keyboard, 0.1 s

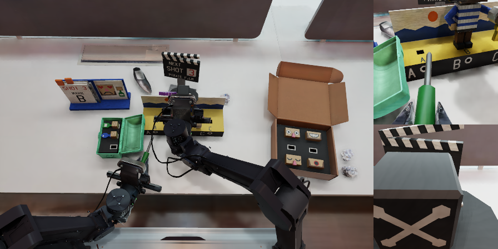R -3 706 446, 3 20 98, 100 1 -4, 56. L -127 776 270, 28 23 93, 96 -2 -28, 16. Camera 876, 1 89 46, 100 -1 0

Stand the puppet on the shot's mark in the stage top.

R> x1 L> x16
